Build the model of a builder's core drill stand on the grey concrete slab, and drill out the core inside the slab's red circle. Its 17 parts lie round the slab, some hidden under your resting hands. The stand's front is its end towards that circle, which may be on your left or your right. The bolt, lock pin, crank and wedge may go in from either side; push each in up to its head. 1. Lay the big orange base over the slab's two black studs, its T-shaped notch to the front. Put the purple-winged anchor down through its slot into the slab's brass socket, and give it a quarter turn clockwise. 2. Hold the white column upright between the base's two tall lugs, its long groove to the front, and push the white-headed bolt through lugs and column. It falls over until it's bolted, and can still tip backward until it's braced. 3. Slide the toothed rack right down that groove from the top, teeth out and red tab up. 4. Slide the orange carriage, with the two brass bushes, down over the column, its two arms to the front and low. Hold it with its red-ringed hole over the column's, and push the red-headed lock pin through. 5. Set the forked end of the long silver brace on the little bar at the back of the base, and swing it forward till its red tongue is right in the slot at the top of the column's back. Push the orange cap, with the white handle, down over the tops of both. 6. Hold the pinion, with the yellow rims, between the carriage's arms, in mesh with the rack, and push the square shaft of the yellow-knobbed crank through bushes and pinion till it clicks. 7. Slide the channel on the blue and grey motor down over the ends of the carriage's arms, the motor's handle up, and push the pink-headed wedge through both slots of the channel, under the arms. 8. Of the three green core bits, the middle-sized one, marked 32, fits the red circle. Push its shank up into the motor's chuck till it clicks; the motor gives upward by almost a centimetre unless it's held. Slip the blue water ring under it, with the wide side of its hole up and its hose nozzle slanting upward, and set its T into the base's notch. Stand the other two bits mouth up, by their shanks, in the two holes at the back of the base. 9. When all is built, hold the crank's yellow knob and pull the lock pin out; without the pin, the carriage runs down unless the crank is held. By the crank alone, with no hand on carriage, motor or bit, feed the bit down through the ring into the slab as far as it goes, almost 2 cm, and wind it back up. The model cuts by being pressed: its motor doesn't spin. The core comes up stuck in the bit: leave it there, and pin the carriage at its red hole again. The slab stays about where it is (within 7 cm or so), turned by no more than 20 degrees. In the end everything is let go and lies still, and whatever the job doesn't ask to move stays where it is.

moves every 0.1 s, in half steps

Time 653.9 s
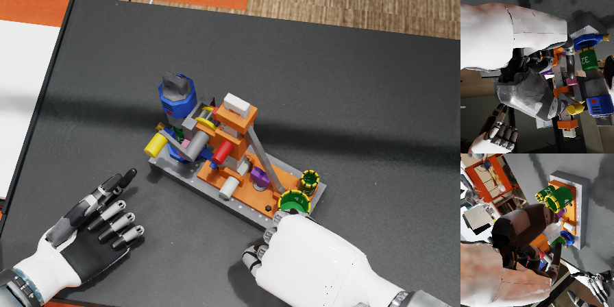C566 R515655290489586549406474524035e570597232 L470658314563450560478415452037e430637236

done
